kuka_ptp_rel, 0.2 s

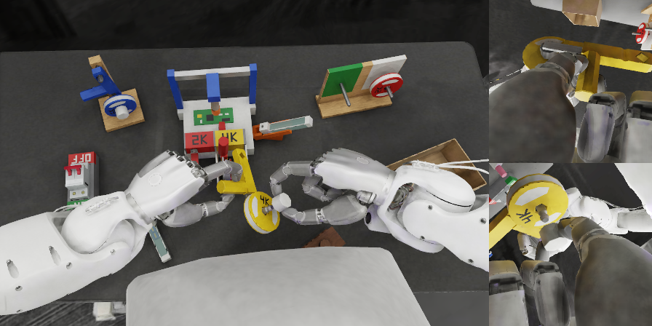R joints 97 -64 -38 114 -65 -14 22, 336 -36 227, -26 83 -49, -93 -36 -12, 22, tips -38 -79 197, -36 -108 196, -16 -72 106, 1 -77 95, 21 -84 84. L joints 63 -60 -14 109 -99 -41 7, 371 42 196, 18 -78 -60, 80 -24 55, 17, tips -42 82 195, -41 109 195, -17 71 106, 1 78 96, 18 81 87. Camera 158 26 840, 37 0 -93, -1 -100 0

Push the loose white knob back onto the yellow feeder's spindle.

R: PTP_REL {A1 -1.07, A2 0.59, A3 0.06, A4 -0.68, A5 0.41, A6 -1.15, A7 1.04}
R: GRIP(7.4)
L: GRIP(0.0)
